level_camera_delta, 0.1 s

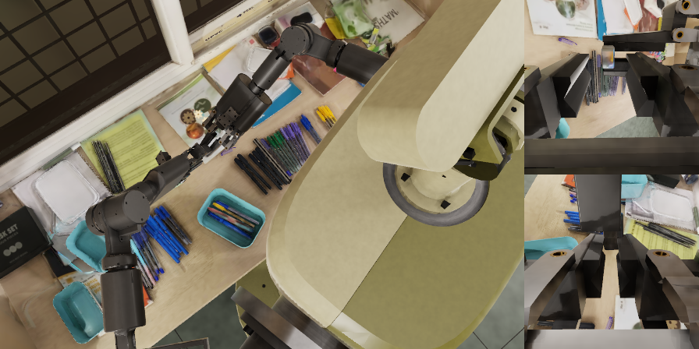R -132 1034 399, -59 69 -42, -70 -18 69, 10. L -147 1020 371, 40 69 60, 57 -70 43, 30. Base. Camera 1287, 0 95 30, 100 0 0

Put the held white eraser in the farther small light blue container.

R500500500500500500494 L499500500500500500501 B500500500
